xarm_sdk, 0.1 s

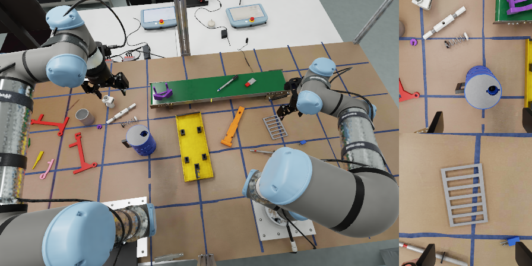R 386 -476 169, -6 -4 -100, 6 -100 4, 88. L 453 280 388, 1 2 -100, 4 -100 -2, 87. Camera -36 -11 1019, 42 -3 -91, -11 -99 -2
right.set_servo_cartesian([386.3, -476.2, 169.2, 177.7, 3.6, 3.2])
right.set_gripper_position(850)
left.set_servo_cartesian([453.5, 280.0, 387.7, -178.8, -0.5, 2.5])
left.set_gripper_position(844)

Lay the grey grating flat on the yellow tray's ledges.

right.set_servo_cartesian([366.9, -481.9, 154.7, 178.1, 4.6, 1.3])
